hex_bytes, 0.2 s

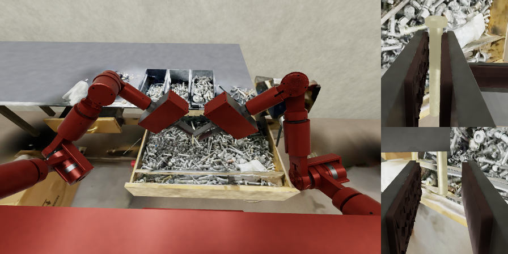R 28 440 305, -70 71 3, 71 70 -4, 22. L 2 457 330, 70 71 -4, 71 -71 -3, 6. Base. Head 0 52. Camera 485, 0 79 61, 100 1 0

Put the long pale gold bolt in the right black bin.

8037FF82D800800800C4B800800800800800800FFF800800800800800
